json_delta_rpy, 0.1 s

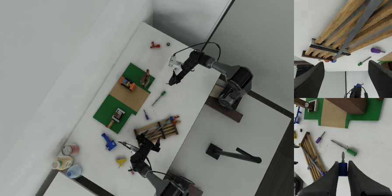R 327 -210 116, 24 63 -74, 12 -77 -62, 13. L 269 102 70, -2 -70 -71, 100 -4 1, 69. Camera 291 131 1440, 8 -14 -99, -86 -50 0

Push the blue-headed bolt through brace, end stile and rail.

{"right": {"position": {"x": -7.7, "y": 3.7, "z": 0.7}, "rotation": {"roll": 0.5, "pitch": 3.3, "yaw": -2.1}, "grip": 0.00}, "left": {"grip": 0.79}}
